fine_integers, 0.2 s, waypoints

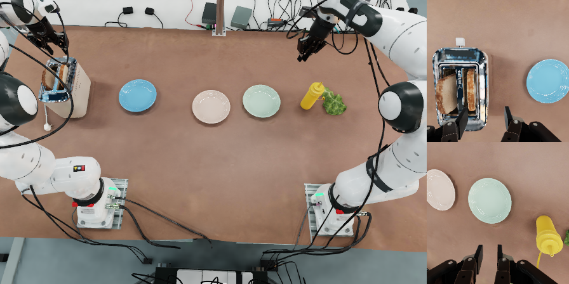R 535 -349 327, -25 22 -94, 27 -92 -29, 25. L 526 670 334, -3 2 -100, 8 -100 -2, 56. Camera -188 19 1185, 36 0 -93, 2 -100 1
53515,-34922,32679,-28237,-4461,3186,2466,52563,67007,33449,-31195,-1231,482,5614

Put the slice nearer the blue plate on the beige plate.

54098,-26712,27676,-26677,-5889,3164,2434,50732,71274,30105,-31391,-982,84,5563
